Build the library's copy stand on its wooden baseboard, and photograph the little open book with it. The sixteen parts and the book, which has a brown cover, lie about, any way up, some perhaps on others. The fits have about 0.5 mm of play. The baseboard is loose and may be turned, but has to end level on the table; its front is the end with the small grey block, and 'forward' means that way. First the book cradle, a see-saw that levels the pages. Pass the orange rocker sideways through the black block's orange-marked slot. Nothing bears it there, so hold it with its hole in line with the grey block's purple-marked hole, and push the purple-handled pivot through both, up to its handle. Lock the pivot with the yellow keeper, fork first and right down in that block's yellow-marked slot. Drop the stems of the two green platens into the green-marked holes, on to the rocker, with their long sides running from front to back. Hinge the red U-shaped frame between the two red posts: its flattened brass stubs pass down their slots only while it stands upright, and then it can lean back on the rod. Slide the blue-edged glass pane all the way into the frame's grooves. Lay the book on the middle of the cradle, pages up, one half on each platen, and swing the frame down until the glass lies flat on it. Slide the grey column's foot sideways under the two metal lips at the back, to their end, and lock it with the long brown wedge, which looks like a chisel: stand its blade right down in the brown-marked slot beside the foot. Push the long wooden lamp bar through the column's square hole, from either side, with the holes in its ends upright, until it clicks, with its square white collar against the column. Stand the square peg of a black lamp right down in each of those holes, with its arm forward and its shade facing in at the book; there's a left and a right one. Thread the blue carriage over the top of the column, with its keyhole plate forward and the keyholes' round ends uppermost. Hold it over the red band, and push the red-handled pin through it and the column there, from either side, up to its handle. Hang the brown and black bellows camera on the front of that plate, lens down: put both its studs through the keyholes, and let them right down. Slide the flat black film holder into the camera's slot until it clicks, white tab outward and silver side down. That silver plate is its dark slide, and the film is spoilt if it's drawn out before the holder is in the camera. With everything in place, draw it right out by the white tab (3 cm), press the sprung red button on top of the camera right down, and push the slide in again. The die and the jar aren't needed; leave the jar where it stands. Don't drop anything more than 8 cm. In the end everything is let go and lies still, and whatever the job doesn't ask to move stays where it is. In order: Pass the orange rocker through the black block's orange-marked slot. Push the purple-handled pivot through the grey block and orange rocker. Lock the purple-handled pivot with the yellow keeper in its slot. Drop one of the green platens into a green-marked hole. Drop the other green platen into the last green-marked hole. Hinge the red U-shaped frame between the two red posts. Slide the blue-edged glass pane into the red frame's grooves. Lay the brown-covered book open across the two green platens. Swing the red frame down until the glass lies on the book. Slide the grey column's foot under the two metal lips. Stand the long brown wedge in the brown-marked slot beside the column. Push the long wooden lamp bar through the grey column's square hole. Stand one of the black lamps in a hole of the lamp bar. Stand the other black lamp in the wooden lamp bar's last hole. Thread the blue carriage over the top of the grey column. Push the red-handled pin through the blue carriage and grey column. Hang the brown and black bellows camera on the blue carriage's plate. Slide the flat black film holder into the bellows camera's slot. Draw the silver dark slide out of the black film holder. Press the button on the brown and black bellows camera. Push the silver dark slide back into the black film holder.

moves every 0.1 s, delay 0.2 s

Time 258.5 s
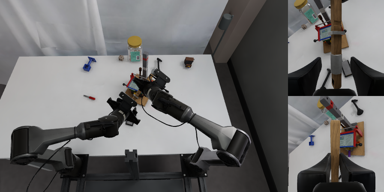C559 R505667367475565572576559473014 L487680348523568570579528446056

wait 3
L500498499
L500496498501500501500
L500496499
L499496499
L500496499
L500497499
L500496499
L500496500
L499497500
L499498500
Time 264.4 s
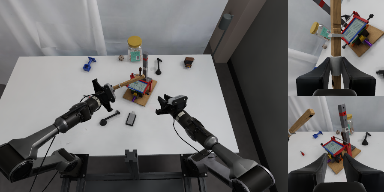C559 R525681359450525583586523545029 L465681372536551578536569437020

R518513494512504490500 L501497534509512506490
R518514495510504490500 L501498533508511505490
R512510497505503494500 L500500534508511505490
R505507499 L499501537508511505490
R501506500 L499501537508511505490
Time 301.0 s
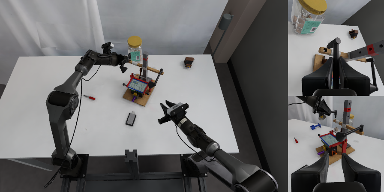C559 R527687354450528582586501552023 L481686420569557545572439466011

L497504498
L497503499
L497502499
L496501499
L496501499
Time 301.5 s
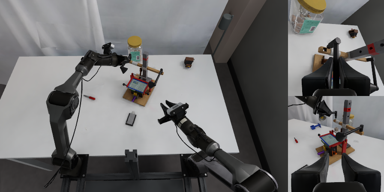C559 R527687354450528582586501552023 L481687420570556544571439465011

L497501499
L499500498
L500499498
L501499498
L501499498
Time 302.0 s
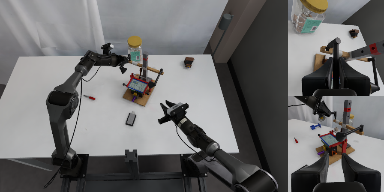C559 R527687354450528582586501552023 L480688420570556544571439466011

L501498498
L500498499
L500498499
L500498500
hold
L500498500
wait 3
L501499498503499499490
L502500495506499498491
L502504497505499498490
L500506501503498499491
L500507503
L500508503
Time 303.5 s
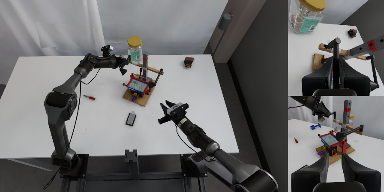C559 R527687354450528582586501552023 L481688418571553546570438464011

L499509503
L499508503
L500507503
L499507503
L499507503
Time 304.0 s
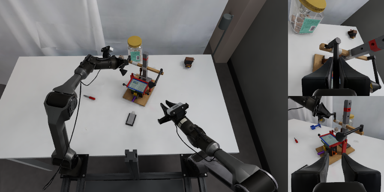C559 R527687354450528582586501552023 L481689418571552547570438463011

L499506502
L499507502
L500506502
L500505501
L501504500
L501502500
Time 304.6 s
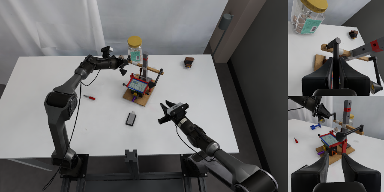C559 R527687354450528582586501552023 L480690419570553548570439464011

hold
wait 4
L501503500
L501506500
L501505500
L500507499
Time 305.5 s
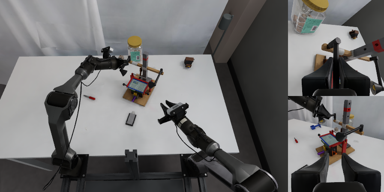C559 R527687354450528582586501552023 L480691419570553548570438464011

L500507499
L500508500
L500505500
L500502499
L500502499
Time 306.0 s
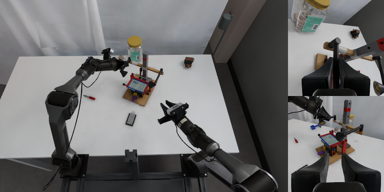C559 R527687354450528582586501552023 L480694419570553548570439464011

L500502499
L500502499
L500502499
hold
hold
hold
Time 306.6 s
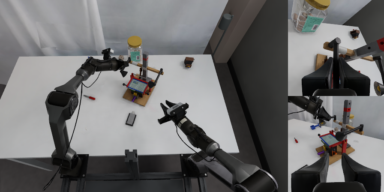C559 R527687354450528582586501552023 L480694419570553548570439464011

hold
hold
hold
hold
L500500499500500500540
L500500499500500500540
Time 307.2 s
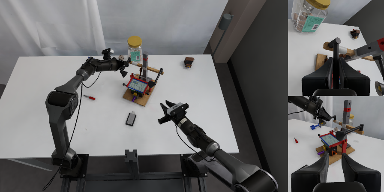C559 R527687354450528582586501552023 L480694419570553548570438464011

L500499500500500500537
L501497501501500500517
L501497501501500499505
L500497501
L500497501
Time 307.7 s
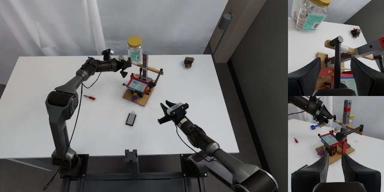C559 R527687354450528582586501552023 L480695418570553547570438465057

L500498501
L500498501
hold
L494493499
L488488497501499500500
L482481492
L478476487
L469479492501500504500
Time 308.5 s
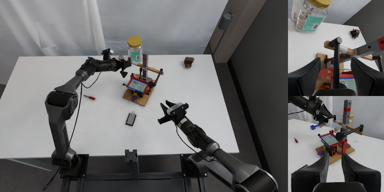C559 R527687354450528582586501552023 L479693418570552548570438465058

L462485498501500508500
L470492501500500507500
L469499506501500508500
L466504510502499509500
L463508512502500511500
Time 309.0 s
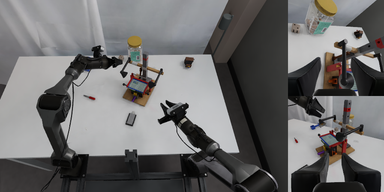C559 R527687354450528582586501552023 L467688418566556550574443465058

L459514514501499512500
L457518514501499513500
L459519513501499513500
L459519512501500513500
L459519513501500512500
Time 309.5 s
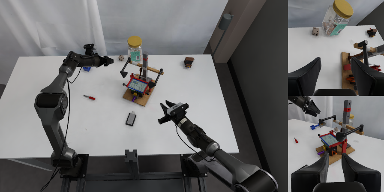C559 R527687354450528582586501552023 L453691423557563553582455464058

L459519513501500512500
L459520513501499512500
L460521512501499512500
L460521512502499512500
L459521513502499512500
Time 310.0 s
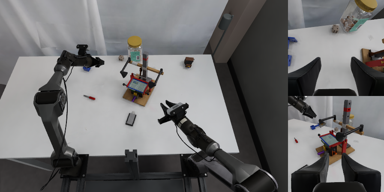C559 R527687354450528582586501552023 L437699428547570554588469464058

L458521515502499512500
L458520515503498512500
L458522514503498512500
L459523514503498512500
L462522513502499511500
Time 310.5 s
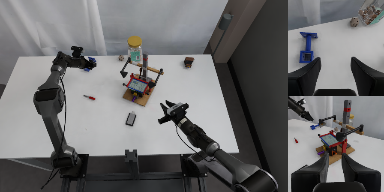C559 R527687354450528582586501552023 L422708432536576555592482464058

L471515510502499509500
L476513509502499507500
L480512509502499506500
L481512509502499506500
L483511508502499505500
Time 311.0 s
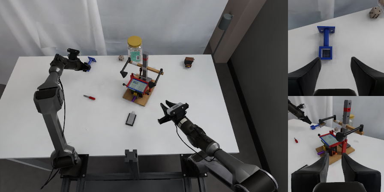C559 R527687354450528582586501552023 L411717436528578556593492465058

L485508507502499505500
L486506506502499504500
L490504506501499503500
L493504507501499503500
L496505507
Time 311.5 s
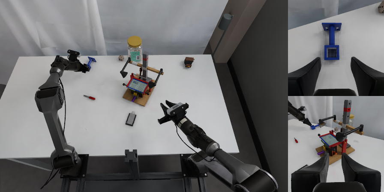C559 R527687354450528582586501552023 L408721438525579556593496464058

L496506506
L496504505
L497501504
L497498503
L497498503
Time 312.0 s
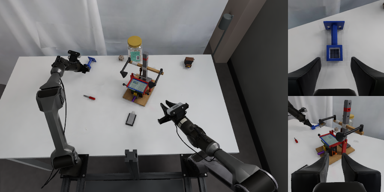C559 R527687354450528582586501552023 L407724439524579556593498464058

L497498503
L497498503
L498498503
L499499502
hold
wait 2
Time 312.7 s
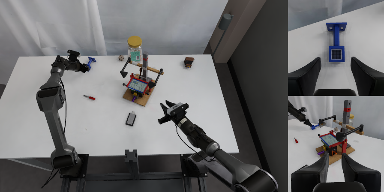C559 R527687354450528582586501552023 L406723440522579557594499465058

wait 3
L502506504
L504513507
L503512506
L503512506
L503510507
L502509507
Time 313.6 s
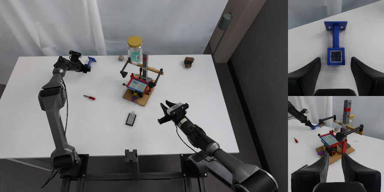C559 R527687354450528582586501552023 L407727442522579557594499465058

L502508505
L502507505
L501506505
L501506505
L502507505
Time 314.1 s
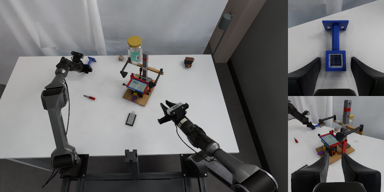C559 R527687354450528582586501552023 L408731444522579557594499465058

L502506504
L501504502
hold
hold
hold
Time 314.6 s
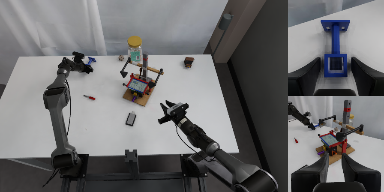C559 R527687354450528582586501552023 L409733446522579557594499465058

L500499500501500500460
L500499500501500500460
L500500500500500500460
L500500499500500499465
L501500499500500499465
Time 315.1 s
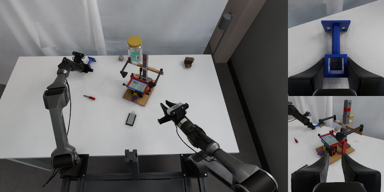C559 R527687354450528582586501552023 L409733446522579558594499466036

L501500499500500499465
hold
hold
hold
hold
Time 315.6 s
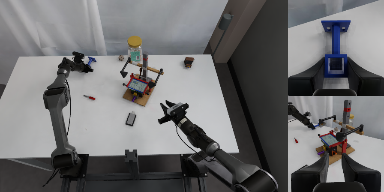C559 R527687354450528582586501552023 L409733446522579558594499466036

R502499503498503503540 L499492500
R504499505495505506540 L499485501
R505499508491508510539 L500473500
R505499508488509512521 L500463501501500501490
R504500506490508510508 L499465502
